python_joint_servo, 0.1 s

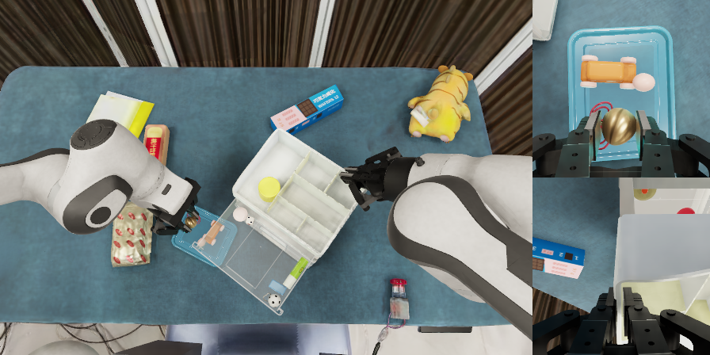R joints 45 -33 -43 -162 27 158 56, 432 -153 242, 34 54 -77, -85 53 1, 5. L joints 90 43 -81 -152 44 137 36, 363 180 70, -17 -27 -95, -92 40 5, 26. Camera 192 -17 845, 35 3 -94, 7 -100 -1
right.servo_j([0.780, -0.572, -0.747, -2.822, 0.480, 2.754, 0.978])
right.gripper.move(0.005)
left.servo_j([1.564, 0.751, -1.422, -2.658, 0.762, 2.391, 0.633])
left.gripper.move(0.026)

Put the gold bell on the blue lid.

right.servo_j([0.772, -0.570, -0.743, -2.827, 0.482, 2.772, 0.986])
right.gripper.move(0.000)
left.servo_j([1.564, 0.727, -1.413, -2.668, 0.776, 2.414, 0.630])
left.gripper.move(0.000)
